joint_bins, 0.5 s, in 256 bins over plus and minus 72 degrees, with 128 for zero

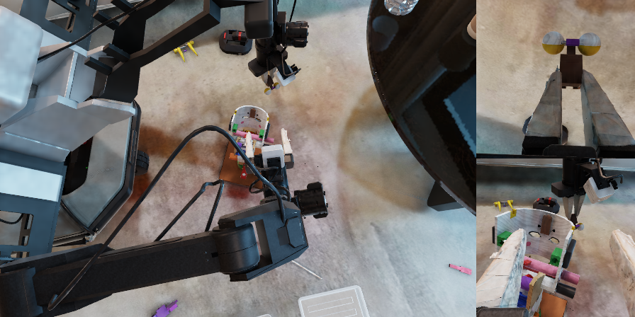R joints 20 123 -86 -17 69 -78, 364 -3 284, -10 99 -4, 99 10 11, 69. L joints -12 112 -75 -8 7 51, 387 249 154, 13 -4 -99, -82 -56 -8, 19. Camera 298 -308 987, 0 33 -94, 100 0 0

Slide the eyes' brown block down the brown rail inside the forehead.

123 136 93 168 130 175 176 85 122 99 199 176 137 0
